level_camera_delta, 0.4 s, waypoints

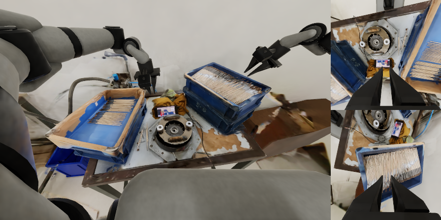R 371 252 483, -39 90 20, -43 -37 82, 19. L -59 314 425, 16 98 -13, -99 16 -5, 16. Base. Camera 607, 0 71 70, 100 0 0

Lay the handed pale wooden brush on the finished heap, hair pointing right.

done
